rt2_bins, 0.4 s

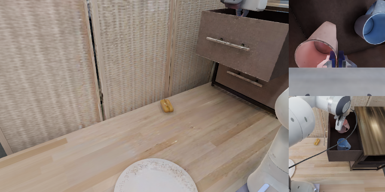R 436 -294 415, 0 1 -100, -95 30 1, 4. Camera -80 513 567, 72 -46 -52, -53 -85 0

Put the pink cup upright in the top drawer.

0 128 128 103 128 128 128 255
